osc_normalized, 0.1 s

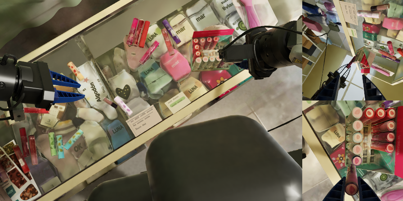R 319 -253 118, 22 22 -95, 97 -14 19, 17. L 310 171 206, -15 -75 -65, 87 20 -44, 31. Camera 106 40 950, 18 -4 -98, -23 -97 0

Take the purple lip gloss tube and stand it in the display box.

[0.001, 0.009, -0.010, 0.000, 0.000, 0.000, 1.00, 0.000, 0.000, 0.000, 0.000, 0.000, 0.000, 0.37]
